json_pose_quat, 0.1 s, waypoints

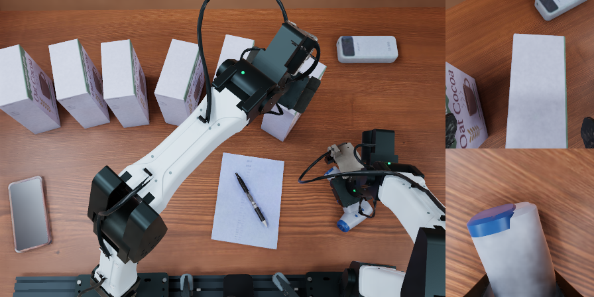R 227 -259 14, 15 7 -99, 40 -92 0, 35. L 404 -97 235, 52 -34 -79, -54 -84 1, 94. Camera 33 26 911, 31 0 -95, -1 -100 -1
{"right": {"position": [0.227, -0.259, 0.014], "rotation": [0.019, -0.975, -0.205, -0.083], "gripper": 0.035}, "left": {"position": [0.404, -0.097, 0.235], "rotation": [0.095, 0.907, -0.266, 0.313], "gripper": 0.094}}

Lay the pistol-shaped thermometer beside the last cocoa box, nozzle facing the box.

{"right": {"gripper": 0.000}, "left": {"position": [0.378, -0.003, 0.252], "rotation": [0.077, 0.922, -0.213, 0.313]}}
